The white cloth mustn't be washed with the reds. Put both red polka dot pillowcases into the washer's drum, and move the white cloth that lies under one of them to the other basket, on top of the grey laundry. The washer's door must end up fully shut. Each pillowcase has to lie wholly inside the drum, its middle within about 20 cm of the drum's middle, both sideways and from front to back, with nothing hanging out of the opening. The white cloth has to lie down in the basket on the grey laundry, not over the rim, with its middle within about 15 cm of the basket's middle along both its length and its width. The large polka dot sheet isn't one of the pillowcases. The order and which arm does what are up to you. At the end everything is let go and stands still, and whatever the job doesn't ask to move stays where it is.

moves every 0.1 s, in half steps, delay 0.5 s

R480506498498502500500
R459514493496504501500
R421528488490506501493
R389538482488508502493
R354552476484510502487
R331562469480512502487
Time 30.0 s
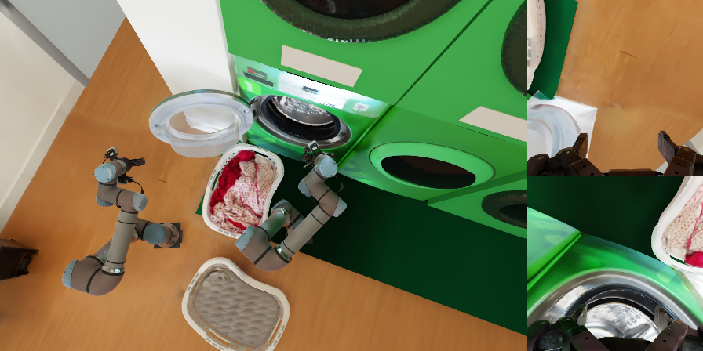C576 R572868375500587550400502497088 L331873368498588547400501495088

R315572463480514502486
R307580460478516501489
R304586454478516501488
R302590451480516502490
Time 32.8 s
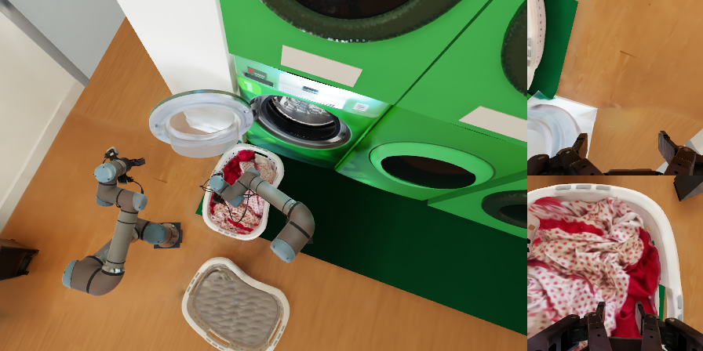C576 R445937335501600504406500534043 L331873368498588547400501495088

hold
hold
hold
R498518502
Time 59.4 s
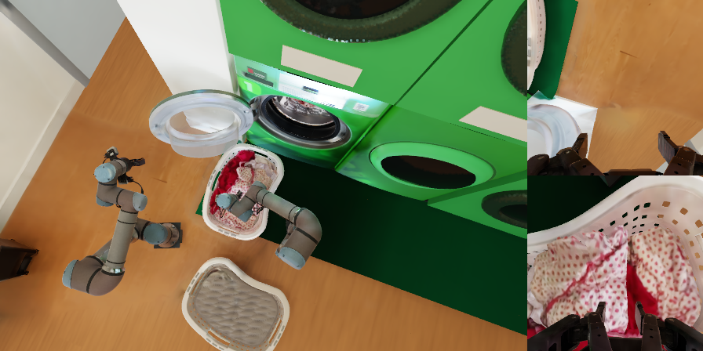C576 R463948325513598516440521423042 L331873368498588547400501495088

R505534505502500498500
R509566507504500497500
R513592512507500495500
R517618512509500495500
R519638512511500493500
R519638512509500493500
R517632512509500493500
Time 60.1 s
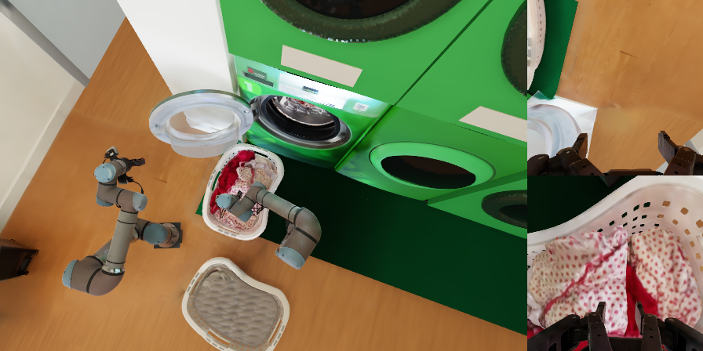C576 R463950325513598516440521423042 L331873368498588547400501495088

R513610510507500495500
R509590507504500497500
R507572505
R506558503
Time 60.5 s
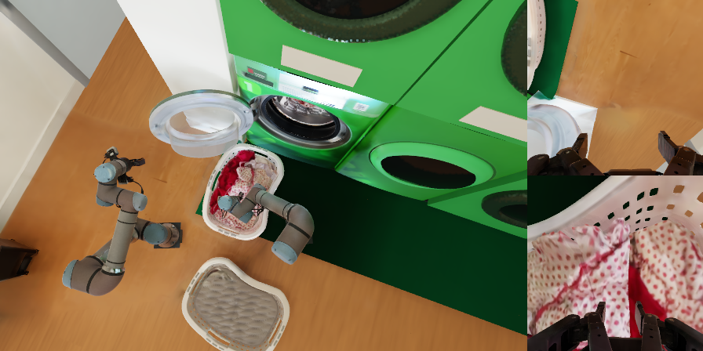C576 R464963326515597519440524424042 L331873368498588547400501495088

R504540502
R502526502
R502514500
R502508498
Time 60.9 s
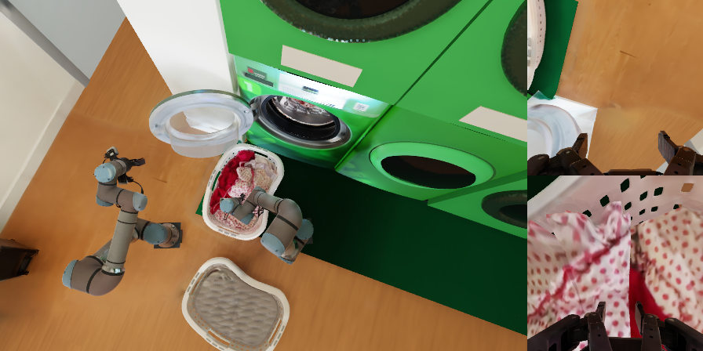C576 R466979327517596522441528425042 L331873368498588547400501495088

R502504498
hold
hold
hold
